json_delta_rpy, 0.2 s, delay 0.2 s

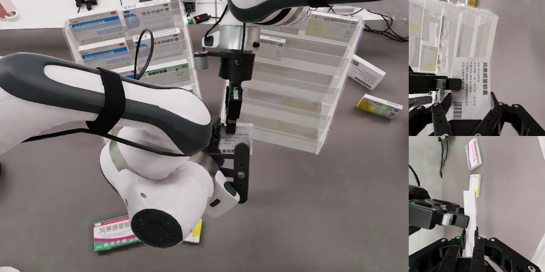R 349 -40 219, -65 9 -76, 76 -1 -65, 18. L 325 -13 199, 74 -26 -62, -64 1 -77, 75. Camera -23 2 799, 52 3 -86, 0 -100 -4

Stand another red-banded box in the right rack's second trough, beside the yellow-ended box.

{"right": {"position": {"x": -0.2, "y": -0.2, "z": -0.5}}, "left": {"position": {"x": -8.9, "y": 3.7, "z": 7.1}, "grip": 1.00}}
